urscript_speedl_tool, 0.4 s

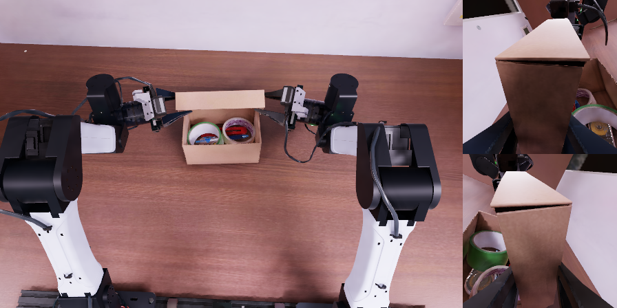R 69 644 459, -97 5 25, 21 -43 88, 36. L -112 644 456, 97 5 26, 21 44 -87, 36. Camera 802, 0 89 45, 100 0 0

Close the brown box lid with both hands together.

speedl(in_tool([-0.006, -0.019, -0.001, 0.01, 0.00, -0.35]), a=5) # right
rq_move(166) # right
speedl(in_tool([-0.006, 0.024, -0.003, 0.00, -0.01, 0.32]), a=5) # left
rq_move(166) # left
